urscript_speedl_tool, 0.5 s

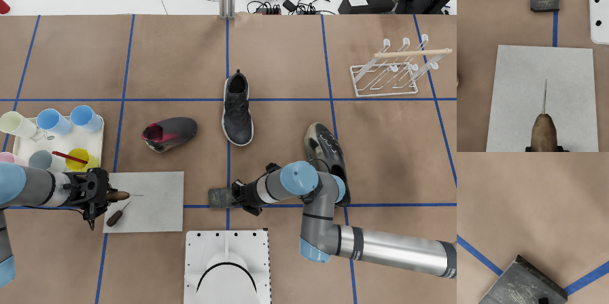R 28 833 65, -46 88 -11, 61 22 -76, 0. L -332 727 74, 25 97 2, 7 0 -100, 28. Camera 859, 1 96 27, 100 -1 0

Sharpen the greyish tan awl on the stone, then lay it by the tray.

speedl(in_tool([0.000, 0.000, 0.000, 0.00, 0.00, 0.00]), a=5) # right
rq_move(255) # right
speedl(in_tool([-0.281, 0.035, 0.025, 0.00, 0.02, -0.04]), a=5) # left
rq_move(255) # left
